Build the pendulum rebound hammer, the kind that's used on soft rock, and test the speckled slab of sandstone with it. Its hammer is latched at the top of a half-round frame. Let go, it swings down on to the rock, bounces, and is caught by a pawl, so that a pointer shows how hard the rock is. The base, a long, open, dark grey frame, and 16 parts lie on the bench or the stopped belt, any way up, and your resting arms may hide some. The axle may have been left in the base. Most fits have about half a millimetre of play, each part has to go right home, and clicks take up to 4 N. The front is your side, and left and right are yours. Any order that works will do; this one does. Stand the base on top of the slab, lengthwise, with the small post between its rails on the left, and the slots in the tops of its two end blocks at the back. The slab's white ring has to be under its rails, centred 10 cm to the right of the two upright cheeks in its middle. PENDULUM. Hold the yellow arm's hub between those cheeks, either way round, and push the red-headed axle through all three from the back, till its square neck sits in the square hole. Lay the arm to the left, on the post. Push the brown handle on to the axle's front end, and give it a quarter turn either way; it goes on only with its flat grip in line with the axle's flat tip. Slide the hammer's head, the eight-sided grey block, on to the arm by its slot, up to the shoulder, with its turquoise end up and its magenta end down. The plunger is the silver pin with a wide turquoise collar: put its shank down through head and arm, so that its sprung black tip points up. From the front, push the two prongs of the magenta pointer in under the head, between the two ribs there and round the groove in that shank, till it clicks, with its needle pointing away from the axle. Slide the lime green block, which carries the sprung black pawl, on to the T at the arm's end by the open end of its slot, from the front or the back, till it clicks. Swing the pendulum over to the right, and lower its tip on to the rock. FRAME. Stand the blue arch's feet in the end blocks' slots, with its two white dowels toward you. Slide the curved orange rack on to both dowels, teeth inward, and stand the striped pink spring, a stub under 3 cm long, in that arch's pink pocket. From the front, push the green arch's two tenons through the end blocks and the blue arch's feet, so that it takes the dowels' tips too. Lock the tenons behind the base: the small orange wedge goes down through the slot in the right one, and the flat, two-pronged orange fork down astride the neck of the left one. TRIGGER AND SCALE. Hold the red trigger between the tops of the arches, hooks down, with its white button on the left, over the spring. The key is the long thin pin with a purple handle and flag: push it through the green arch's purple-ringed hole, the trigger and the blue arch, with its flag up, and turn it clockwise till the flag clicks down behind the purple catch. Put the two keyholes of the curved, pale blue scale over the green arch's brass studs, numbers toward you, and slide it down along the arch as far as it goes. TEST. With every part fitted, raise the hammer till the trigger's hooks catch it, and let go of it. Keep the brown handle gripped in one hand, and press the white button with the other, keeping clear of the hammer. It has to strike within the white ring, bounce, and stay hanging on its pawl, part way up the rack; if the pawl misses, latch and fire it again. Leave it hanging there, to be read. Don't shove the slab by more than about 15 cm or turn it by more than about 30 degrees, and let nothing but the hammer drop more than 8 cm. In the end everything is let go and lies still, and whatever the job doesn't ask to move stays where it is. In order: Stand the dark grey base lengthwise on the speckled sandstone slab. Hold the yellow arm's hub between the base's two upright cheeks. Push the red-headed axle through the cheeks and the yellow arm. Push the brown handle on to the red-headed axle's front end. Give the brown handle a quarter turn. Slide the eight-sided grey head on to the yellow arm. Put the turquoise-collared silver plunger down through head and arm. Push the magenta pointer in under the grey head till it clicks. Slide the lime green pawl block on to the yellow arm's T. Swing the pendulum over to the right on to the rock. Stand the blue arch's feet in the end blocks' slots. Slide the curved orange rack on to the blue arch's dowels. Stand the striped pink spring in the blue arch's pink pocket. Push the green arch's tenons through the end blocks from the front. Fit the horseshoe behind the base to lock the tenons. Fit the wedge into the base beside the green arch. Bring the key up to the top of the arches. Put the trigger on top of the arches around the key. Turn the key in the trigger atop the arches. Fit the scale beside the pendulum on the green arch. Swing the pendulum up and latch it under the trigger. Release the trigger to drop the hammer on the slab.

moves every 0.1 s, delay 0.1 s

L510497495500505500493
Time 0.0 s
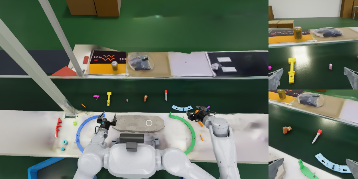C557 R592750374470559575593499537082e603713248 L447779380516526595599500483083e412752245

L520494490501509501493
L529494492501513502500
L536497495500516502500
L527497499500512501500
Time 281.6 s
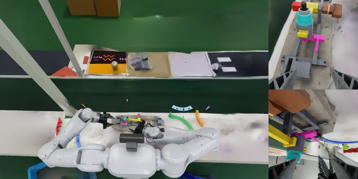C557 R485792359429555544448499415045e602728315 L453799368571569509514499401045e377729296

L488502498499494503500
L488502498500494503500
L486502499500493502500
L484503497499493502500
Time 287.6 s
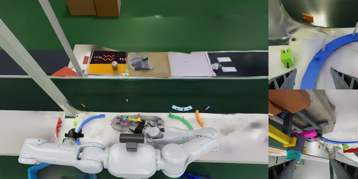C557 R485792359429555544448499415045e602728315 L378811361497559581600505500045e373696294

L488503498503494499500
L493502499501497499500
L493502500501497499500
L491502501502496500500
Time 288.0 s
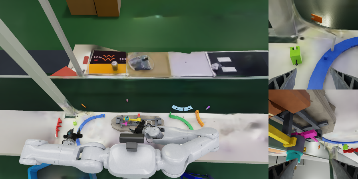C557 R485792359429555544448499415045e602728315 L374812360493557582600503506045e373698294

L491503500503495499500
L492502500503495499500
L493502500502497499500
L493502501502497499500
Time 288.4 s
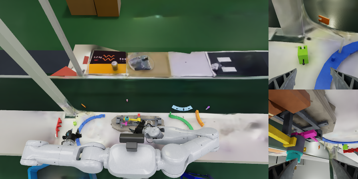C557 R485792359429555544448499415045e602728315 L371813360489554583599501512045e373700293

L494501501502497500500
L496501501
L497501502501498500500
L497502503
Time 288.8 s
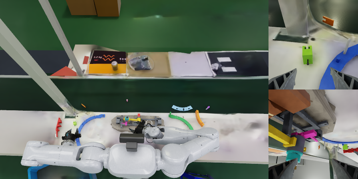C557 R485792359429555544448499415045e602728315 L369813360487553584599501515045e372702293

L497502505501498500500
L496501506
L496501505501498499500
L496502505
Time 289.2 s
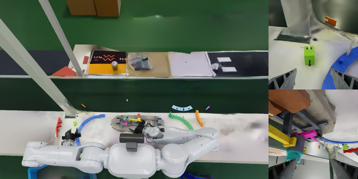C557 R485792359429555544448499415045e602728315 L368814362485552584598500518045e372704292

L497502505502498500500
L497502505
L498502505
L498500504
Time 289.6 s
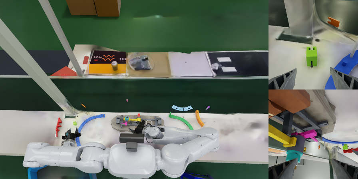C557 R485792359429555544448499415045e602728315 L367816363483551584598500519045e372705292

L499499503
L499499502
hold
hold
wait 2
